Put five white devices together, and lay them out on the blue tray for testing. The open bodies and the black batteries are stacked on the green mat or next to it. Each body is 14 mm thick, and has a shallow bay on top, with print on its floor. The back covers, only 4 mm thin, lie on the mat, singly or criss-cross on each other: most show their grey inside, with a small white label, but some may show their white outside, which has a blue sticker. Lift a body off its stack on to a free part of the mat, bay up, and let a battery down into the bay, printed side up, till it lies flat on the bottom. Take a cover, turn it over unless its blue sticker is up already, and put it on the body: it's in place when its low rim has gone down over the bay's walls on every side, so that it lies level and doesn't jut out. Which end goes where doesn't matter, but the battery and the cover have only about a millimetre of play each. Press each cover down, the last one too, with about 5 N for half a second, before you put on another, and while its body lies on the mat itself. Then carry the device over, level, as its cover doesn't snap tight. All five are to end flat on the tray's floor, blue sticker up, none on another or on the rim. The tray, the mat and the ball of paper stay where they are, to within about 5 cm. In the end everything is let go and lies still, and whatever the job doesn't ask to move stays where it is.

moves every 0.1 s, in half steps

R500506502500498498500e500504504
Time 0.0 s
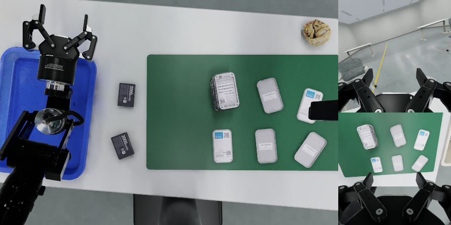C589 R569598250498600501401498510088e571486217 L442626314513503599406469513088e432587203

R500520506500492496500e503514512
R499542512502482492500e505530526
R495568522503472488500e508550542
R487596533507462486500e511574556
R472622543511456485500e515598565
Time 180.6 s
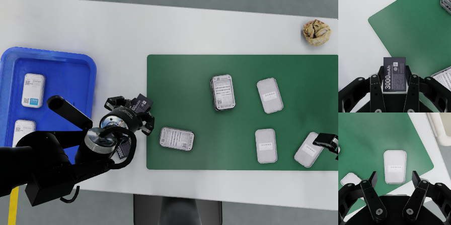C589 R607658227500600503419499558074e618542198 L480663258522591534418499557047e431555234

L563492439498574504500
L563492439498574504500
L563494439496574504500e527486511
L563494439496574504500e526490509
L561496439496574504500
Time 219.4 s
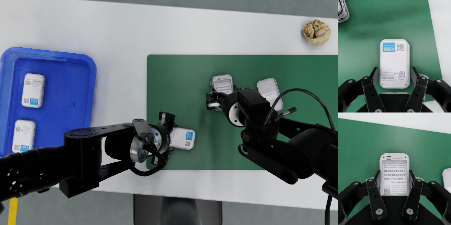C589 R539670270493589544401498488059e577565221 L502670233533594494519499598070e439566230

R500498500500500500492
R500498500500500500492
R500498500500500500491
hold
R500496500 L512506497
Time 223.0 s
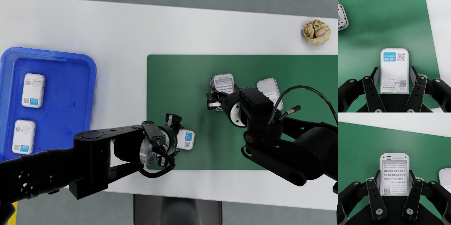C589 R538666269493589544401498488059e578562223 L506670232533594494519499598067e442568229

L506486506
R500498504 L506488504
R500498506 L504488504
R500498504 L504490504
R500498504 L504490504
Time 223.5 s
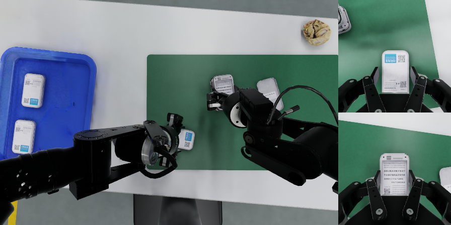C589 R538666269492589544401498487059e577561224 L507668232533594494519499598067e442567229

L502494504
L500496504
L500498502500498500471
L500498502500498500471
L500498502500498500481
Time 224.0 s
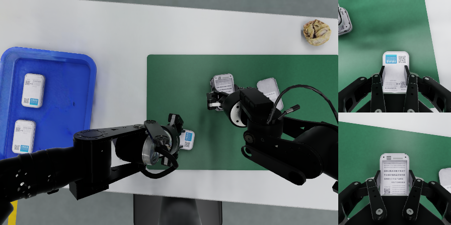C589 R538666270492589544401498487059e577561224 L508668233533594494519499598041e442566229

hold
hold
R502502496
R504504496
R504504496 L498504498
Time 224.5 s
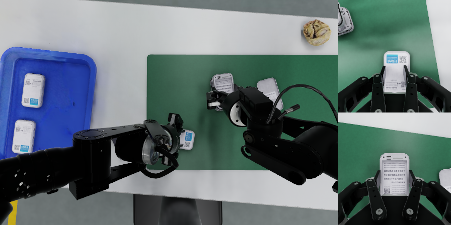C589 R538666270492589545401498487059e577561224 L508667233533594495518499598039e441566229

R502502496 L498504496
L496506494
L496508494
L494508494
Re492492506 L494508494
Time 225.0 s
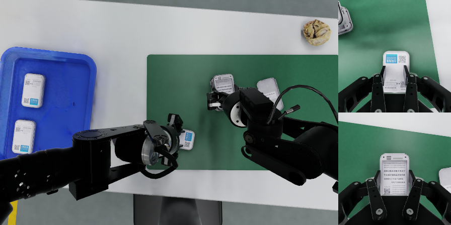C589 R538666270493589544401498487059e577561224 L507668233533594495518499598039e441567229

Re492490508 L494508494
L492510494
R494496506 L494508494
R494496506 L494508494
R496498504 L496506496
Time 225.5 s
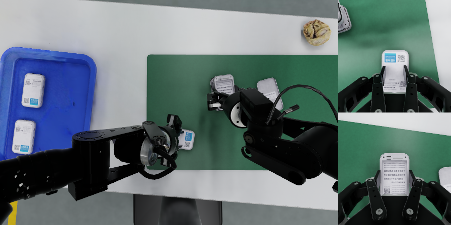C589 R539666269493590544401498488059e576560225 L507668232534594495518499598039e441567229

R498498504 L496506496
L496504496
L496504496
L496504496
L496504496
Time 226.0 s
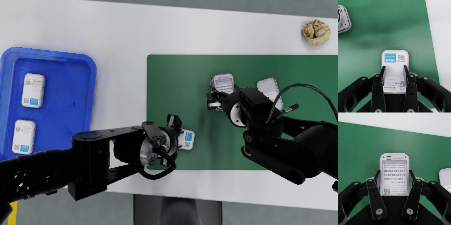C589 R538666270492589544401498487059e576559225 L507668232534594495518499598039e441567229

L496504496
L496504496
R502502496 L496504496
R504504496 L496504496
R504504496 L496504496
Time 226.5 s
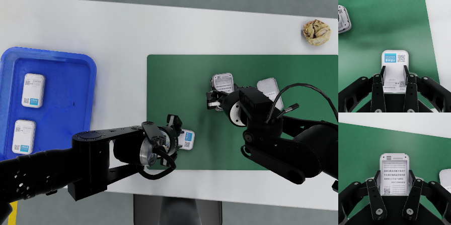C589 R538666270492589545401498487059e576559225 L507668232534594495518499598039e441567229

R504504496 L496504496
L496502496
L496502498
L496502498
L496504496
L496504496
L496504496
L496504496
L496504498
L496504498
L498500500
L500496502
L500496502498502502538
